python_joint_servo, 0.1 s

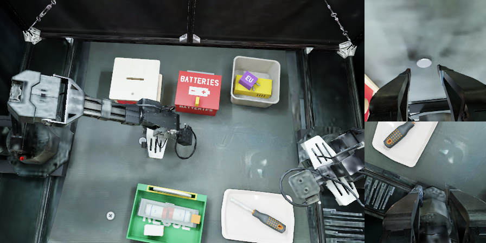R joints 29 -38 37 0 83 2, -88 -302 224, -7 12 -99, 88 47 0, 30. L joints 5 27 8 2 78 3, 37 133 28, -1 42 -91, -100 0 1, 37. Camera -182 12 923, 30 0 -95, 4 -100 1
right.servo_j([0.515, -0.660, 0.642, -0.006, 1.447, 0.040])
right.gripper.move(0.030)
left.servo_j([0.083, 0.467, 0.142, 0.026, 1.358, 0.052])
left.gripper.move(0.037)

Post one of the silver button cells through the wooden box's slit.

right.gripper.move(0.032)
left.servo_j([0.085, 0.504, 0.157, 0.028, 1.332, 0.049])
left.gripper.move(0.036)
